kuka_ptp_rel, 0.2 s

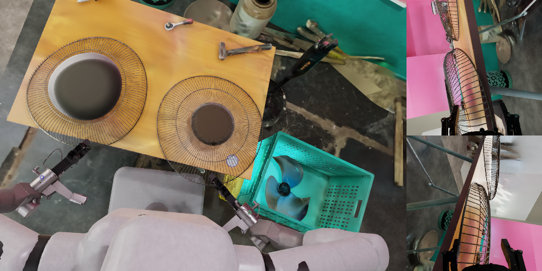R joints 25 71 -116 -102 -46 27 -55, 188 -173 63, 66 70 -25, 14 21 97, 68. L joints -31 63 126 -79 20 14 74, 255 290 13, 80 -55 -24, -19 15 -97, 67. Camera 154 26 1039, 19 -15 -97, 11 -98 17

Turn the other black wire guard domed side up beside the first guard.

R: PTP_REL {A1 0.06, A2 0.00, A3 -0.01, A4 -0.04, A5 -0.01, A6 0.00, A7 0.06}
R: GRIP(67.3)
L: PTP_REL {A1 2.80, A2 1.08, A3 -0.28, A4 -1.94, A5 0.85, A6 2.56, A7 1.70}
L: GRIP(66.7)
